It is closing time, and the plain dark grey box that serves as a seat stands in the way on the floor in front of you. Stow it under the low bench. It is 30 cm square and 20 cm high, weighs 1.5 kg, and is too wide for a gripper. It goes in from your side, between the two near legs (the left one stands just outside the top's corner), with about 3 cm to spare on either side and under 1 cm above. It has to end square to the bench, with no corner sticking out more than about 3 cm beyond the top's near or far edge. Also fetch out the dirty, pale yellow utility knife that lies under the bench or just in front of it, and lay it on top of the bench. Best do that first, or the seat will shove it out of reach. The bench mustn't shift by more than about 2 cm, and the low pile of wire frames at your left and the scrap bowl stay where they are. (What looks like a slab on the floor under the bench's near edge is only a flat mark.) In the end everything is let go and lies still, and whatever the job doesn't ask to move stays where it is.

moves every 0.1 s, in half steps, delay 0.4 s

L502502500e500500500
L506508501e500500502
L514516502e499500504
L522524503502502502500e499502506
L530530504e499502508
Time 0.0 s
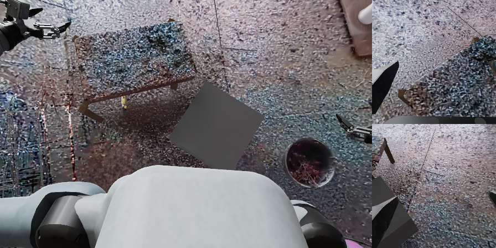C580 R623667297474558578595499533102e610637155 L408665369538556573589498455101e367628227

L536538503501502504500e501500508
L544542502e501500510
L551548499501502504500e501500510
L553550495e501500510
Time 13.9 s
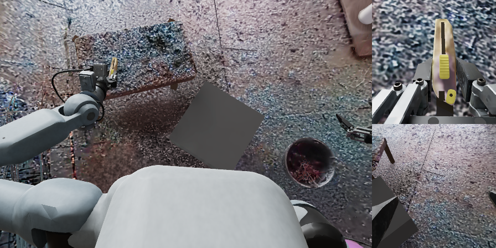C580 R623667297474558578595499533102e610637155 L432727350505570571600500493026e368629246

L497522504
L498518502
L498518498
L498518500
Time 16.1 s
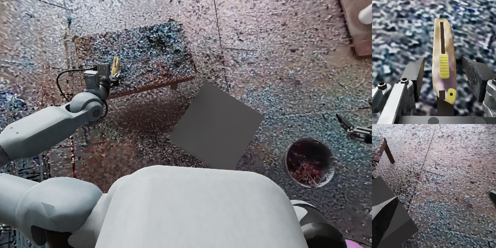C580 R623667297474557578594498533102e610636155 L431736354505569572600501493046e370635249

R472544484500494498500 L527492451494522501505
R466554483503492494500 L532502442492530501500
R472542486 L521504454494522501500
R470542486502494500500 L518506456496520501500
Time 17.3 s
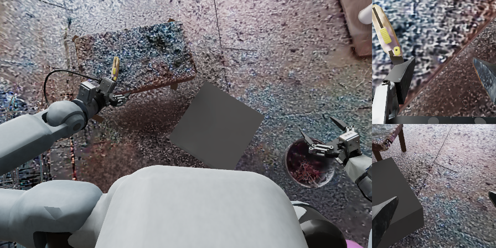C580 R606691290467555577589489545102e600633148 L444727329534577554585501447068e366616238

R473544488502496498500 L520502460496520501505
R468552485503492496500 L528504445493530503505
R472544486500494500500 L520504458494522501500
R477546489502494498500 L522500461494520501500
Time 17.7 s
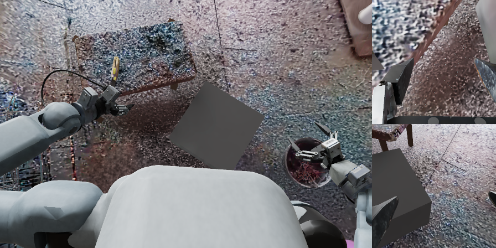C580 R600701286464554576586487549102e598634147 L448728320542580544574498433070e366613237

R471556488503492496500 L525502449494528501500
R477546489500494498500 L522500461496522499500
R477546493500492498500 L519502462494522501506
R475558492501490496500 L527502449493528503506
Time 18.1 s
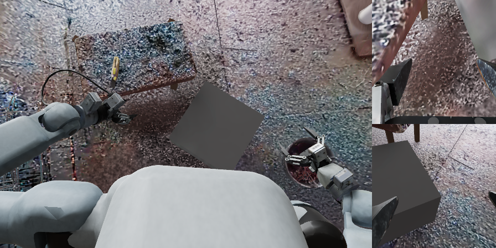C580 R595710284462554575583484553102e597636147 L452729310547582533562496422074e366612236

R479548493500494498500 L525500463496520499500
R480548495500492498500 L528500460494522499500
R478560497499488496500 L530502448494530501500
R482550497498492498500 L526500461496522499500
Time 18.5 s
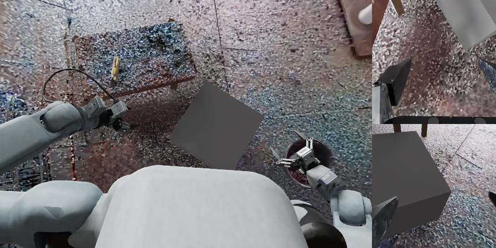C580 R590720282459554574579481558102e598639148 L455730301550584520547493412077e366613237

R484546498500492498500 L530506462494520499506
R482558497499490496500 L535514450492526501506
R486552498498492498500 L536512459494522501500
R486544502498492498500 L539524469492516499500
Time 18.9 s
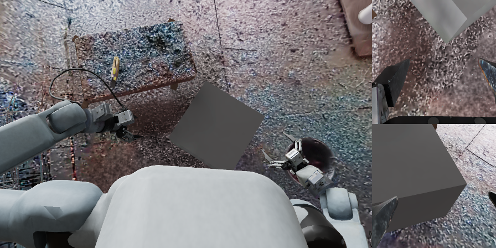C580 R586731280456555570575480563102e600644151 L460730291552585507530489405080e366616238

R488550502497490495500 L549538471488514498500
R487554504497488495500 L551546471488512500500
R489554505497488495500 L546552488490504499500
R492554503497490495500 L544556502488496498500
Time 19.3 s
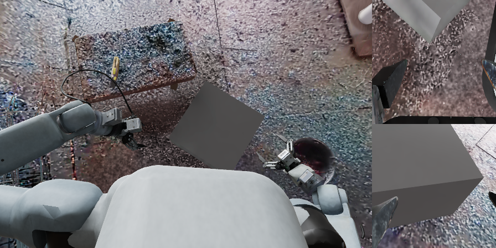C580 R582741280453557567570478568102e602649155 L466733283551586494516484403085e367623242

R490554503497490495500 L539562508488494500500
R493534503498494498500 L523540505494496499500
R495528503498494500500 L521540509494494499500
R495534503498492498500 L527546512492492499500e522532531
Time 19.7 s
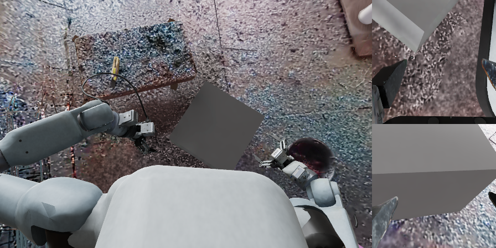C580 R580753280450561561563478574102e605655160 L477744279552584484511475404085e371638250

R495534503498492498500 L529546510492492499500e524532534
R495528503498494498500 L518538513496494501500
R498520502 L515526510
R496518501498496498500 L513522506498496500500
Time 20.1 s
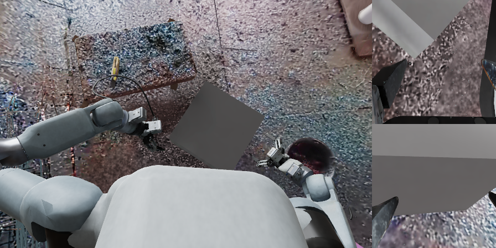C580 R579759281448562558560478577102e606659164 L482751281553583481514470406085e375646254

R496518499 L511520506
R498514502498496500500 L510518503496498499500
R498512500 L510514503e509502520
R500510502 L508512503498498500500e507498519
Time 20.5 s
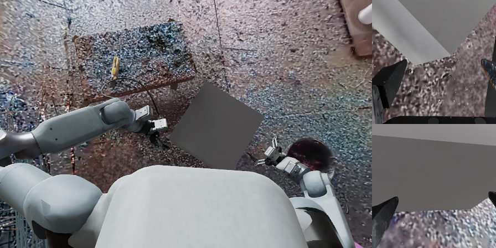C580 R578764281447564556557478579102e607662167 L486758283554582481518467407085e379652259

R498510500498498498500 L505510505
R498510502 L506510503
R498508502500498500500 L508508503500498500500
R500508502 L508508503
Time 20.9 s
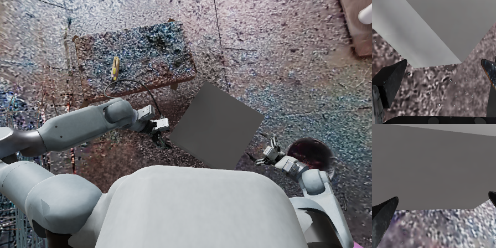C580 R578767281446564554555478581102e607664169 L488761283554581480519464409085e381654261

R500506498 L506506501e504498513
L502502500e502496512
hold
hold
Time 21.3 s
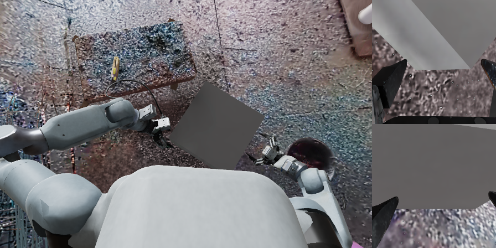C580 R577768282446565553554478581102e607665170 L489763284555581480520464409085e382654263

hold
R489502505500498500500 L510500497
R480500509502496502500 L518500490498500502500
R478498515 L525498483
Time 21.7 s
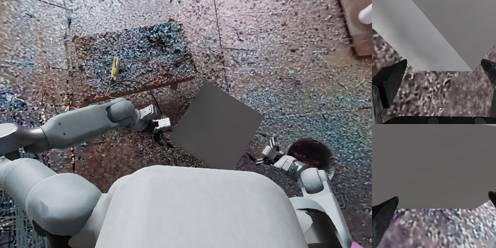C580 R577769282446565553554478581102e607665170 L489763284554581480520464409085e382654264

R478500515501498504500 L524498485
R483500518500492500500 L515498482498498502500e504494513
R489500523498488498500 L507498481496494501500e499488510
R492496529499486496500 L502496474496492501500
R487492535499486496500 L502496470496492501500
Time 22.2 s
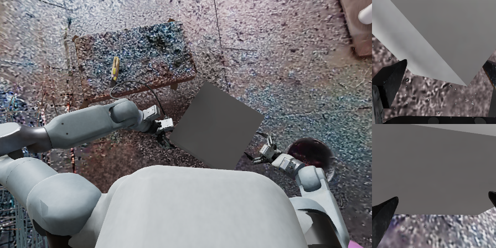C580 R574769283444564553552478582102e608667172 L492763283554582480521464409085e383655265

R485490534499486494500 L503494468494492499500
R483488532501488496500 L502492470494490499500
R481486534501488496500 L505492468494490499500e490484499
R481488532501488496500 L505492468494490499500e492482503
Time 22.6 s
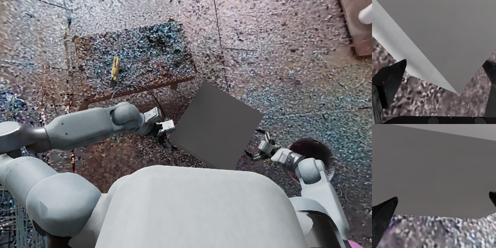C580 R573770287442567546545479587103e610669177 L492763281553583482527464411086e383654265

R479488533501488496500 L505492468494492499500
R479488531501488496500 L505492468494492497500
R478488529501488496500 L508492469494492497500
R478488529501488496500 L508492469494490499500
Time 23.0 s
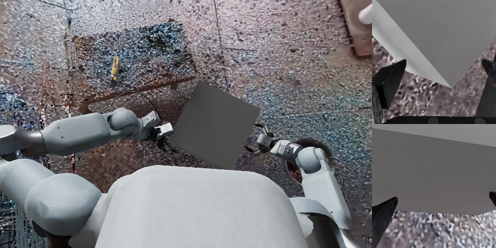C580 R572770292442571540537479590103e613671183 L491763277554583485535462414087e381652263

R476488529501488496500 L510492471494490499500e496490501
R474488527500488498500 L510492469494492497500e495490503
R472488524500488498500 L508492471494492497500
R470490524501486496500 L510492471494490497500
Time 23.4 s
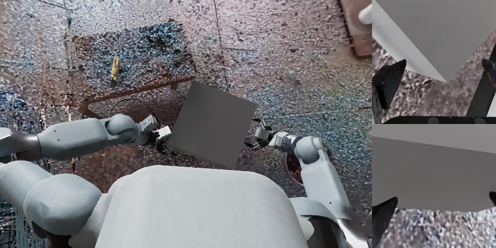C580 R571769296442574535529479593103e615673189 L491763274554583488541461418087e379651261

R470490524501488496500 L510492471494490497500
R469490522500488498500 L510492471494492497500
R474490514502492500500 L511492479496496497500
R474492510502494500500 L513492482496496497500e501494508
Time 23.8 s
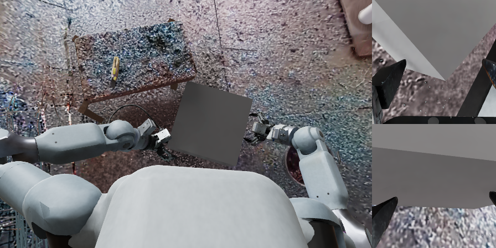C580 R569769302444578529520479596103e616676196 L491762271555583491549459423087e378649260

R475494509500494500500 L512492484496494497500e501494508
R472492510500492500500 L511492479
R473492508502494502500 L511492481496498497500
R473494506502494502500 L511492481496496497500
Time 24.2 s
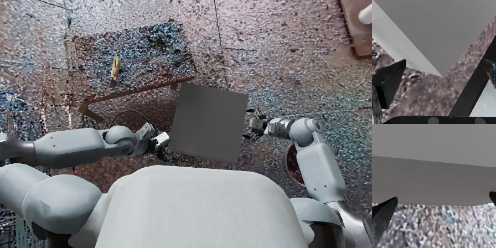C580 R567768304445579526515479597103e617677201 L491762268555583492552458426087e377649258

R471494506 L511492481496496497500
R471494506500494500500 L511492479496496497500
R473494502 L512494486
R474494500 L510494487
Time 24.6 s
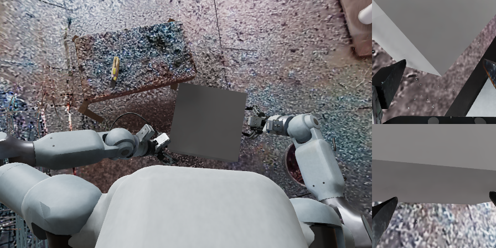C580 R566768306446581524511478597103e617678203 L491762267555583494555457428087e377648259

R476494497 L510494489
R476494497 L512494490
R476494497 L512494490
R476494497 L510494489
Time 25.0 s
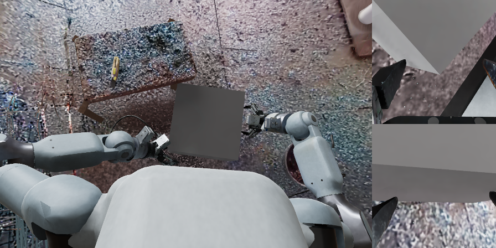C580 R565768308447582523509478597103e616679205 L491762266555583494557457430087e377647257

R476494497 L510494489
R478494497 L510494489
R478494497 L510494489
R476494497 L510494489
R476494497 L510494489
R478494497 L510494489
R478494497 L510494489
R478494497 L510494489
R472494500499502506500 L495494489498488500508
R465494503501506506500 L484494488497476504508
R459492506501504506500 L470498486499474510510
R457492504499498504500 L467502491501474510506
R455494506500494502500 L469502492501474508506
R449492507501492504500 L465504491499474508500
R447492505501492504500 L465504491499476508500
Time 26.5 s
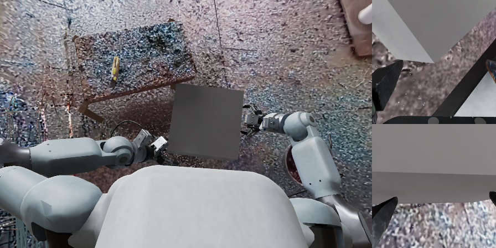C580 R563768309447581525512478597103e615679205 L489761264554584499565457437094e375646255

R449494505499494504500 L465506491499478510500
R451494505499494504500 L467506489499478510500
R449494505499494504500 L469504490501476508500
R451494505499494504500 L467506487499476508500
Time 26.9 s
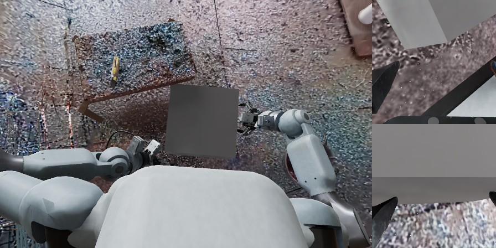C580 R558768310447582523509478597103e613682207 L482762263547587511580463453101e373643250

R451494507501494504500 L468506485499478508500
R449494505501494504500 L469506490501476510500
R451494505500494502500 L472506486499476510500
R449494503499494504500 L478506485499478508500
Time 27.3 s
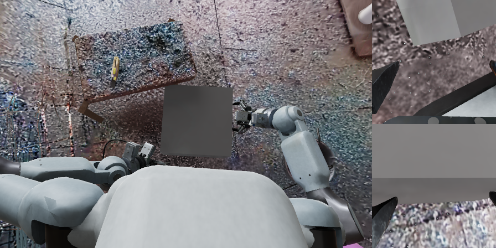C580 R552768312447582521506479598103e612684210 L476762262540590518589467468101e372643248

R447492503501494504500 L478506487499476508500
R449494501499494504500 L478506485499476508500
R500500500500500500500 L500500500500500500500
R500500500500500500500 L500500500500500500500
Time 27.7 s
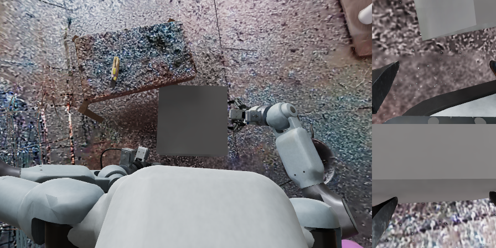C580 R547768313447583520503479598103e610686213 L471763261531592525595473482101e372643246

R504502499 L489500508502494502500
R496498501 L494502499
hold
hold
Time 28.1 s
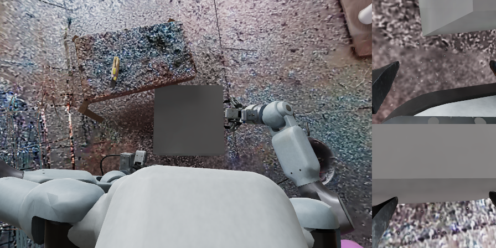C580 R545768313447582519502479598103e608687214 L469764259526593527596475491101e372645245

hold
hold
hold
hold
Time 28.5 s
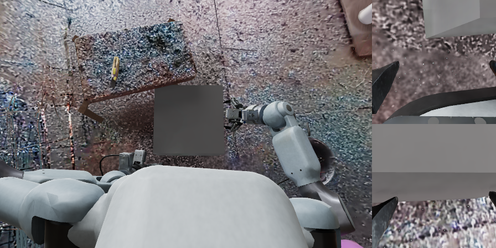C580 R545768313447583519502479598102e609687214 L469764259525593528597476493101e372645245

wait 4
R492500501502500502500 L496502497502496502500
R484498502501498506500 L490502497501490504500
R482496501 L491502491499490504500
R477496503499496504500 L493502489497490504500
R471494504 L495500489498490502500
R465492503501494504500 L495500491500490502500
R461494503501494504500 L493500491499490504500
R459494502501494506500 L495500489500490502500
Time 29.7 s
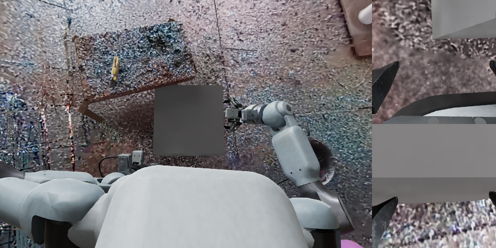C580 R544768314446582519502479598102e608687214 L466765259521593530598479498101e373646245

R460494500499494506500 L495500491500490502500
R462496501499494504500 L493502491499490504500
R460496500501492504500 L495500493500490502500
R462496499499494506500 L495500493500490502500
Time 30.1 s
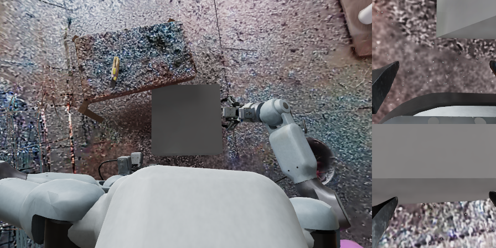C580 R541768315445582518499478598103e607688217 L464765258516594531598481505101e373648244

R462496499499494506500 L493500493499490504500
R462496499499494506500 L497500492500492502500
R460496498499492506500 L499500494
R460496496499492506500 L499500494500496500500
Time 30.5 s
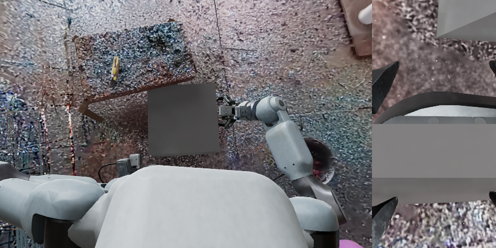C580 R536767316444581516496478598103e605690219 L462765257511594532598484514101e374650244

R460496496499492504500 L499500496
R460496496499494504500 L501500496
R460496494499494506500 L500500498500498502500
R462498495499494506500
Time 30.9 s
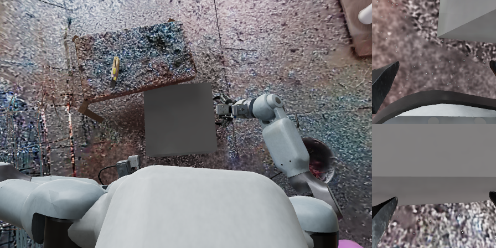C580 R533767317443581514494478597103e603691222 L461765256509594532597485517101e374651243

R460498494499492506500 L502500498
R458498494499492506500
R460496494499492506500 L498500498
R463496493499494504500
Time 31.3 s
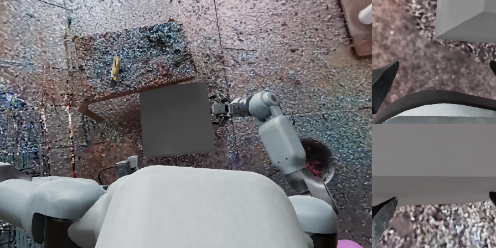C580 R529767318442580513491478597103e601692224 L461766256507594532597486519101e375651243

R461498492499494504500 L496500497500498500500
R461498492499492506500
R459496492499492506500
R461496492499494504500
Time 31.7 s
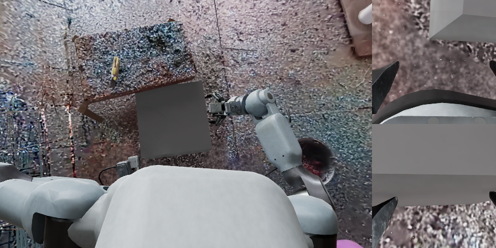C580 R524767319440580511488478597103e599693227 L461765255508594532597486519101e375651243

R461496492499494504500 Le500504488
R461496492497492506500 Le500504488
R461498492497492506500
R461498492499492506500
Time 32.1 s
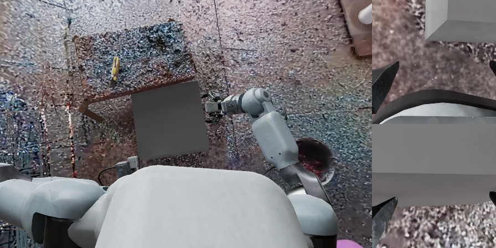C580 R521767319440579509486478597103e598693229 L461765255507594533597486519101e375651243

R461496490499494506500e497500510
R461496488499496504500e497500508
R464496487
R465496487499498504500
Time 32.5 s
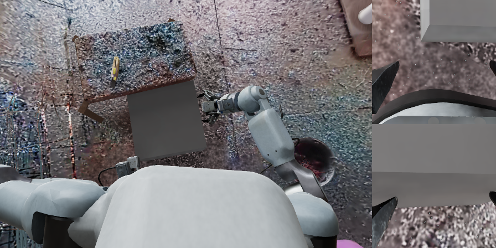C580 R517767319439579507483478596103e596694231 L461765255507594532597486520101e374651242

R460496486499498506500
R456496486499498508500
R460496486499498506500
R464498487499498506500
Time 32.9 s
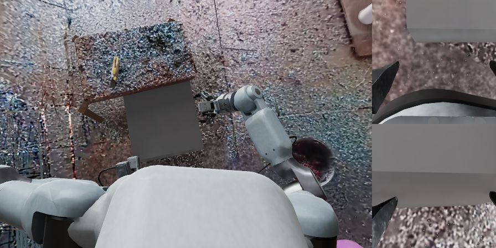C580 R513767319438578506482478596103e595694232 L461765255507594532597486520101e374651241

R462496486499496506500
R460496486497496506500
R460496486
R462496486
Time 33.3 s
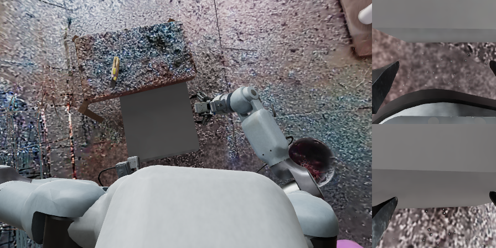C580 R509767318437577506482478596103e593695232 L461765255507594532597486520101e374651241

R463496489
R461496488499498506500
R460494486499498506500 Le499504490
R462496486499498506500 Le499504490
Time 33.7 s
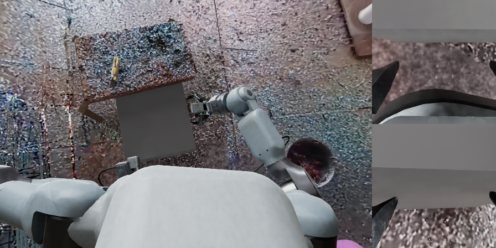C580 R505767317436577505482479596103e591696233 L461765255507594532597486520101e374651241

R462496486499498506500
R462496486
R462496486
R462496486
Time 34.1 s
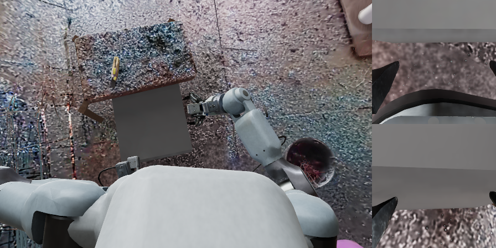C580 R501767316435576505482478596103e589697233 L461765255507594532597486520101e374651241

R462496486499498506500e497500506
R462494486499498506500e499500508
R466496485499496506500
R467496489
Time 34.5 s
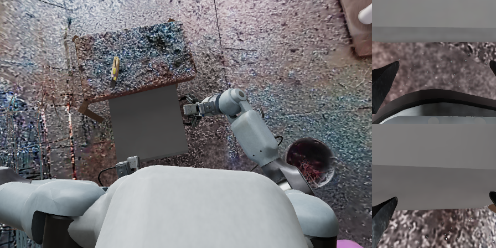C580 R497767316435576505482478596103e588697233 L461765255507594532597486520101e374651240

R464496487
R460496486
R462494486
R464494487497498506500
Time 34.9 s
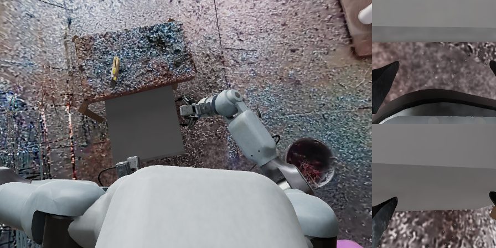C580 R493767315434575505482478596103e587697234 L461765255507594532597486520101e374651240

R464494487497498506500e499498510
R464494487499498506500e503498510
R487494492
R507496497
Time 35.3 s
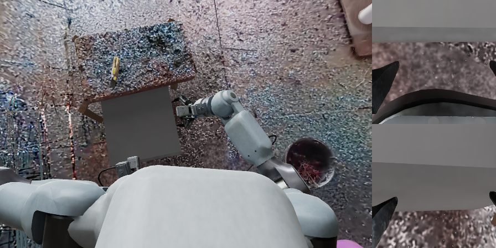C580 R489767314433574504482478596103e585698234 L461765255507594532597486520101e374651240

R512498498
R516498502
R518500505
R516500504
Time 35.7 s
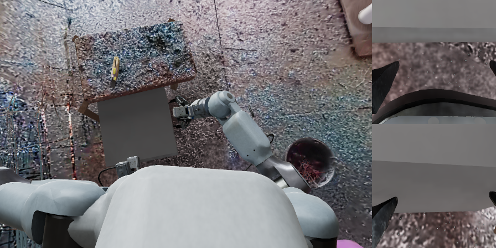C580 R485767313432573503482478596103e586698236 L461765255507594532597486520101e374651240

R516500504
R516500504e517492506
R516500504e517492506
R516502504
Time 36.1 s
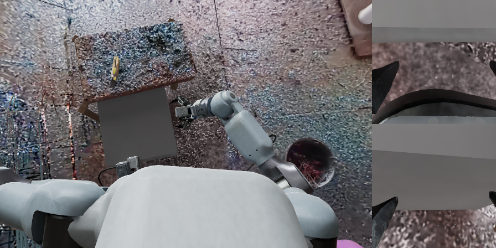C580 R487767313431572503481478596102e588697236 L461765255507594532597486520101e374651240

R508500503
R506500503
R504500503
R504500503
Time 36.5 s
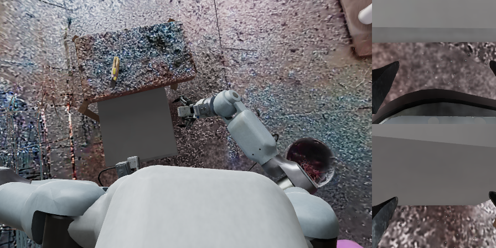C580 R490767313431572503481478596102e590696236 L461765255507594532597486520101e374651240

R504500503
R504500503
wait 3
R527492506 L496500512
R553486510498502500500 L494500525
R569480514498506498500 L493500535
R563476513498506498500 L493500535
R559474508496508497500 L494498529
R560472506495510495500 L494498525
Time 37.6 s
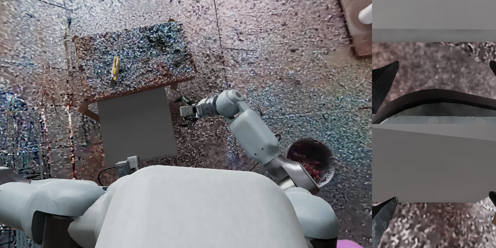C580 R494766314431572503481479596102e592695236 L460766256507595532597486520101e374651240

R560470504495510495500 L497496522502498502500
R558468506494510497500 L496496528
R556468506495512495500 L495496534508498501500
R554468504495514495500 L494494540510498501500
